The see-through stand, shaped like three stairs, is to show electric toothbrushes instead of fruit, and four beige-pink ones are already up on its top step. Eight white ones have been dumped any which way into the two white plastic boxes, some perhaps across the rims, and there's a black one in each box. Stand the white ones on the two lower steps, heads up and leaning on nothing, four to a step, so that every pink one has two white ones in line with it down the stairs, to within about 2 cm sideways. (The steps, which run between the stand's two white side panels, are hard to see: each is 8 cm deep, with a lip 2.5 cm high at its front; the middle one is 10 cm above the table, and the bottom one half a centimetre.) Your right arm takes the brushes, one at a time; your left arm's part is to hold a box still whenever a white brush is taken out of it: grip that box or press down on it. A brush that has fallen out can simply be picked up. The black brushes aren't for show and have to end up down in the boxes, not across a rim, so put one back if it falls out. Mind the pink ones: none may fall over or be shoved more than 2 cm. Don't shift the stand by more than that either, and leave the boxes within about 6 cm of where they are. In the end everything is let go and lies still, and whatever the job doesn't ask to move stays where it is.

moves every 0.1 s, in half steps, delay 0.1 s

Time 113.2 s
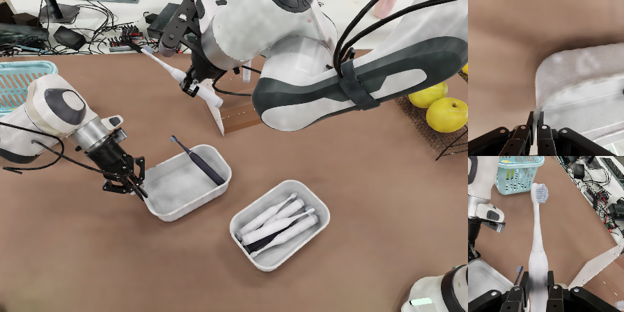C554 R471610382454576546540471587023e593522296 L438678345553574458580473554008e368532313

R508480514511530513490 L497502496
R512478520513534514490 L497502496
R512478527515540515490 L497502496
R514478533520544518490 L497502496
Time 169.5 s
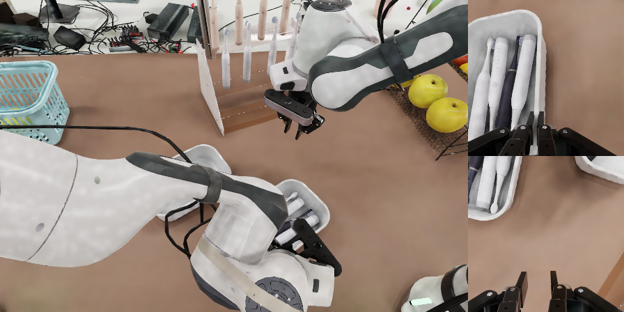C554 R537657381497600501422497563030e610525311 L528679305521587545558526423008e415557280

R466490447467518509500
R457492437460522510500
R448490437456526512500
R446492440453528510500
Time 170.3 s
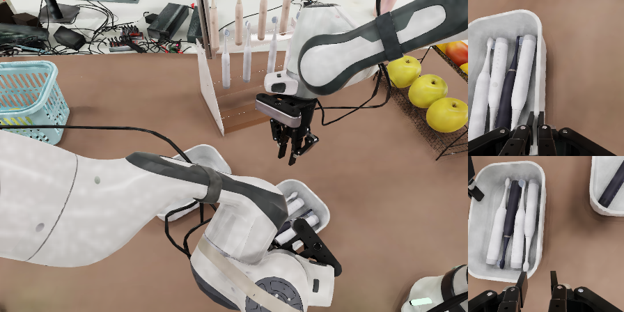C554 R531659360491594466435520574030e615530319 L528679305521587545558526423008e415557280

R463500484470518504500
R468500491476514502500
R470500497478514502500
R472500501481512501500
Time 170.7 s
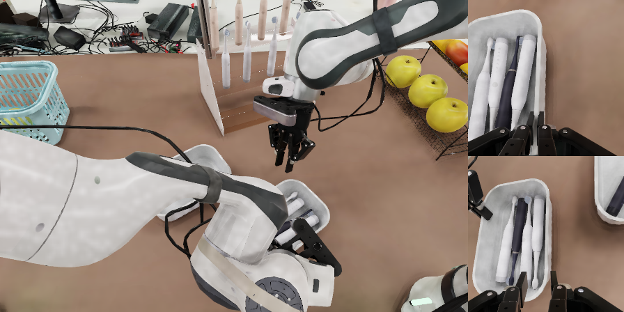C554 R529660355488588455440530574030e617534325 L528679305521587545558526423008e415557280

R472500501481512501500
R475500500481512501500
R476500502483510502500
R477500503484510500500
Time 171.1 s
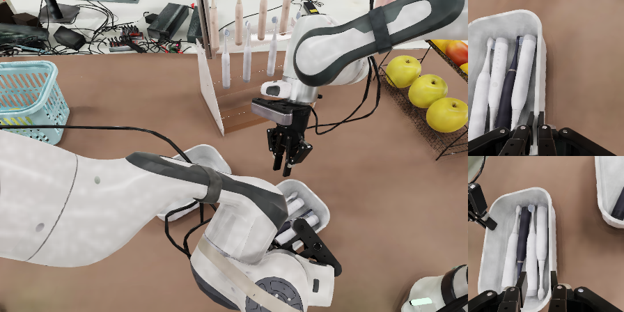C554 R528661353486584448443536574030e618537329 L528679305521587545558526423008e415557280

R481498510488508500500
R482498513493506501500
R484496516496504500500
R486496517
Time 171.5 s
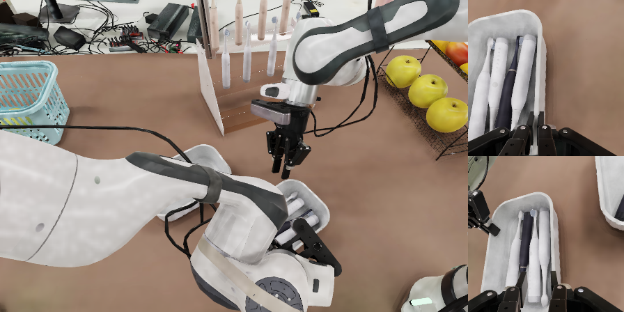C554 R527661351485582444445540573030e619539331 L528678305521587545558526423008e415557280

R486494517
R486496517
R487496516
R492498510
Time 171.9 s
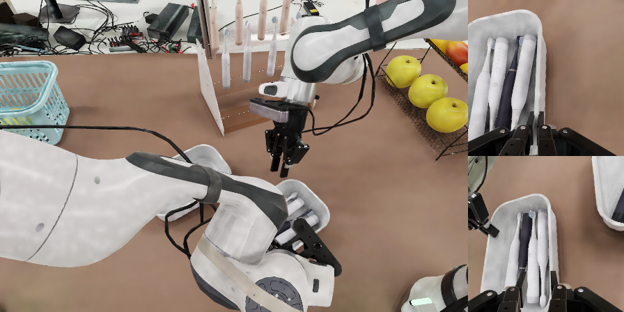C554 R526661353485581444446540574030e618540332 L528678305521587545558526423008e415557280

R497498505
hold
hold
hold
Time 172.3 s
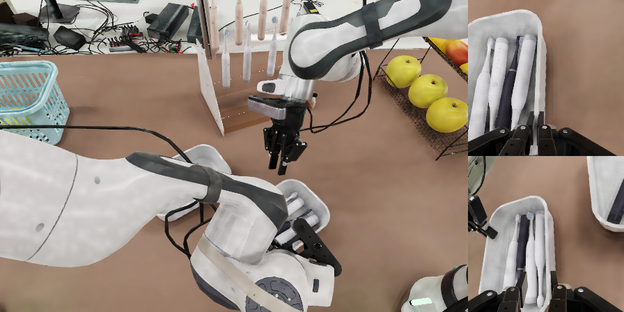C554 R525661354484581444446541574030e617540333 L528678305521587545558526423008e415557280

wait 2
R493510487
R484518475
R472536457
R459550443
R459554445
R459560443
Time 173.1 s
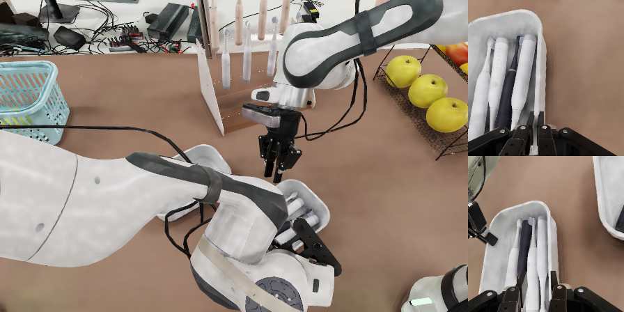C554 R521664348485580442446543572030e616542334 L528679305521587545558526423008e415557280

R460562444506504501500
R466560449506504501500
R472556455506502501500
R483552465506502501500
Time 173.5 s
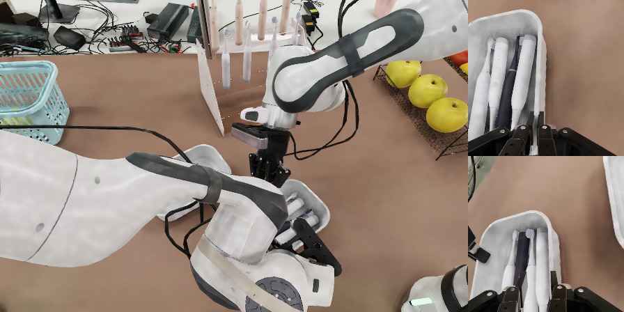C554 R515671339484580441447543573030e612544337 L528679305521587545558526423008e415557280

R488550473506502501500
R497558469507500499500
R504562461
R501556462
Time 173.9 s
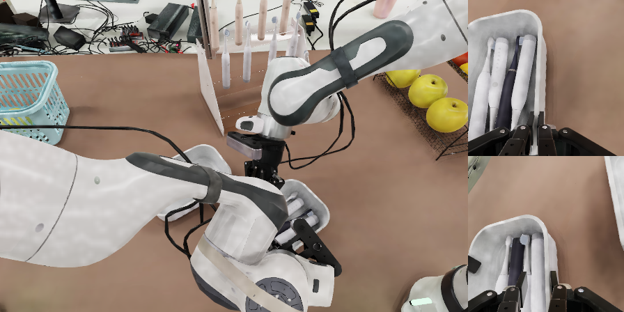C554 R512676336483580442447542574030e609546339 L528678305520587545558527423008e415557280

R501548466
R502538471
R505534475
R504530481 L500500504
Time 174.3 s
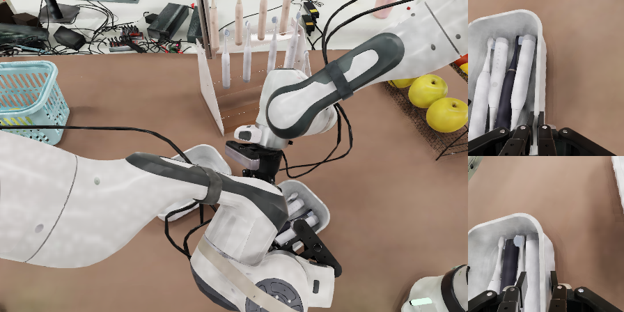C554 R511681334483580443448541575030e608549341 L528678305520587545558526423008e415557280

R501528487 L500500504
R499528486 L500500504
R497528485 L500500504
R497524485 L500500504
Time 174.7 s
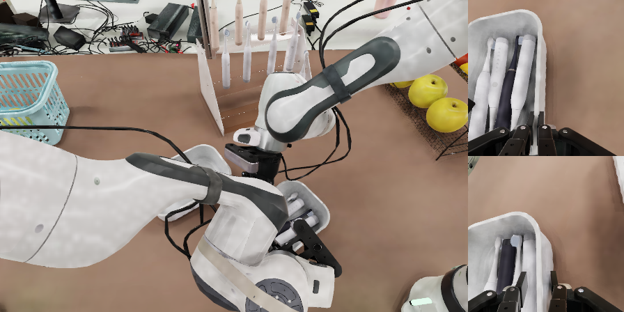C554 R510683334483581443448541575030e607550341 L528678305520587545558526423008e415557280

R498522483 L500500504
R498522483 L500500504
R498524483 L500500504
R498524483 L500500504
R498524483 L500500504
R500524484 L500500504
R500524484 L500500504
R500522484 L500500504
R500522484 L500500504
R500522484502496501470 L500500504
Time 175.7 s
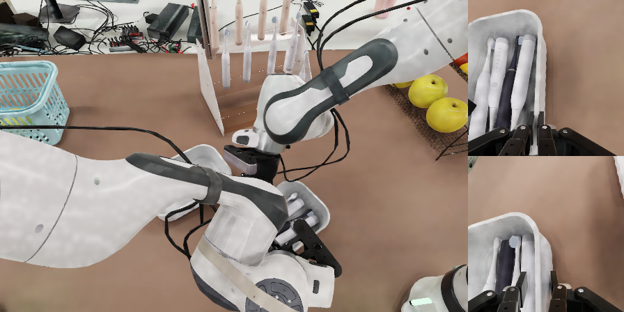C554 R510683333483581443448542575030e606550342 L528678305520587545558526423008e415557280

R500522484502496501470 L500500504
R501524482502496501472 L500500504
R506520473500496500482 L500500504
R507520472501496498485
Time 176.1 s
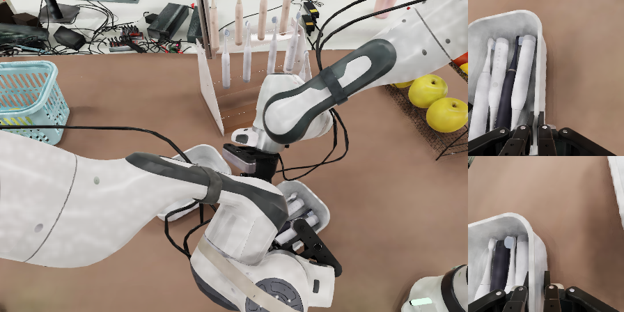C554 R509684335482581444448540575015e606551342 L528678305521587545558526423008e415556280

R507518472500496500485
R507518472498496499485
R507518472
R507518472
R507518472
R507518472
R507514474
R507508474
R505492478
R505478480
R502452485
R496426491
R494400494
R492380498 L500506500
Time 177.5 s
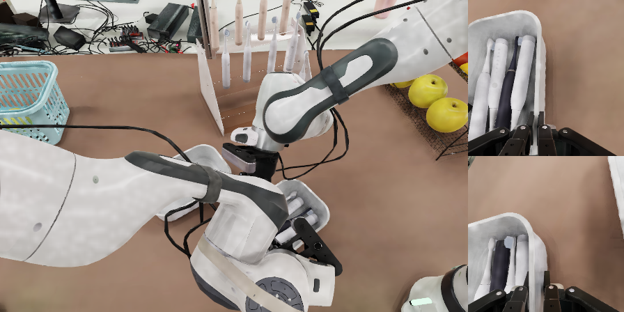C554 R508682335482581445447539575015e606550342 L528677305521587545558526423008e415556280

R495386497 L497516496
R497396494496502495483 L496526491
R500418488496504495482 L493532487
R499434486494504494481 L494534483
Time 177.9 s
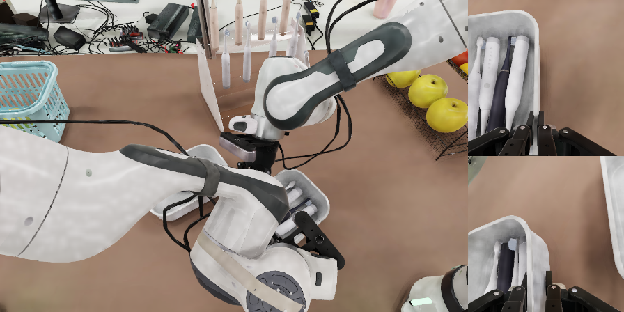C554 R507673337483582446445538574020e609546339 L529674307521586546559527424008e414555280

R502446485494504494480 L494534483
R502450485494504494479 L494534483
R502450485494504494479 L494534483
R502450485494504494490 L494534483
